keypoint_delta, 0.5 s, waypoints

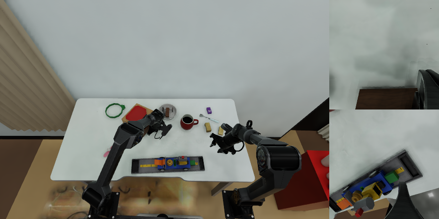R 260 892 365, -28 95 9, 78 29 -55, 42. L -78 1030 542, -14 99 8, -58 -1 -81, 0. Camera 1065, -1 82 57, 100 1 0

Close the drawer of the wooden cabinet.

R500500500497499502504501497 L488495511502501504501500504
